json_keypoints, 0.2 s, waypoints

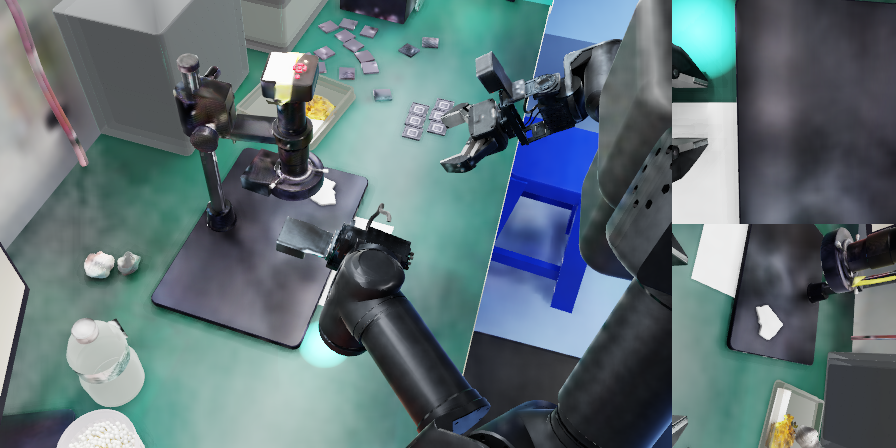R 259 -217 126, 81 14 -56, 16 -99 -1, 107. L 350 79 30, 23 -15 -96, -6 -99 14, 42. Camera 221 593 889, 17 -60 -78, -96 -28 1
{"right": {"points": [161.9, -234.1, 194.1, 249.0, -154.5, 127.2, 269.8, -279.4, 125.5]}, "left": {"points": [321.9, 96.9, 145.4, 348.1, 48.7, 34.2, 351.5, 110.2, 25.7]}}

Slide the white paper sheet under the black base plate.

{"left": {"points": [316.1, 100.2, 172.0, 343.0, 42.5, 62.2, 347.1, 124.2, 51.3]}}
